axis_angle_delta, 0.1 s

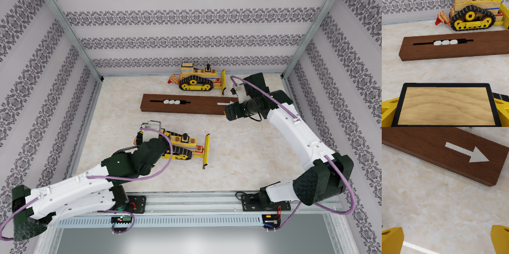R 341 -195 202, 48 17 -86, 34 -94 0, 77. L 231 141 210, 89 -10 -44, -13 -99 -4, 63. Camera -102 2 848, 49 1 -87, -1 -100 -1

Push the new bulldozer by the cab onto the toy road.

right position: 0.0 0.0 0.0; rotation: 0.32 -0.37 0.88 0.1; gripper: 7.8
left position: 3.3 -2.1 2.1; rotation: -0.87 -0.16 0.47 2.3; gripper: 2.2
